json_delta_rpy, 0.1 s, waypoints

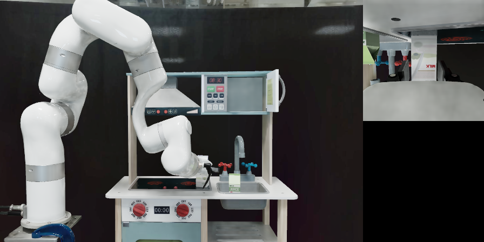R 424 234 57, 28 91 -29, -96 30 0, 47. Camera 385 -857 269, -3 100 -4, 100 3 -1

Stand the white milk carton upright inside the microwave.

{"arm": {"position": {"x": 0.9, "y": 5.9, "z": -1.0}, "rotation": {"roll": 0.1, "pitch": -0.1, "yaw": 0.4}, "grip": 0.42}}
